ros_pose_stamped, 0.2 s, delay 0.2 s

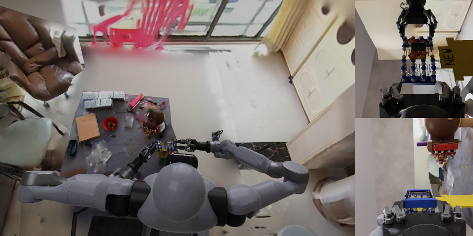R 343 35 222, 0 100 1, -1 1 -100, 71. L 336 149 222, 82 -57 -1, -1 0 -100, 71. Camera -130 -1 1291, 52 3 -86, 8 -100 1
right_pose: {position: {x: 0.3434, y: 0.0350, z: 0.2217}, orientation: {x: -0.704, y: 0.002, z: 0.005, w: 0.710}}
right_gripper: {position: 0.0708}
left_pose: {position: {x: 0.3365, y: 0.1494, z: 0.2219}, orientation: {x: -0.333, y: 0.626, z: -0.625, w: 0.326}}
left_gripper: {position: 0.0709}

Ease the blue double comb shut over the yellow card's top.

right_pose: {position: {x: 0.3447, y: 0.0221, z: 0.2217}, orientation: {x: -0.706, y: 0.001, z: 0.004, w: 0.708}}
right_gripper: {position: 0.0547}
left_pose: {position: {x: 0.3378, y: 0.1623, z: 0.2213}, orientation: {x: -0.333, y: 0.622, z: -0.627, w: 0.331}}
left_gripper: {position: 0.0549}
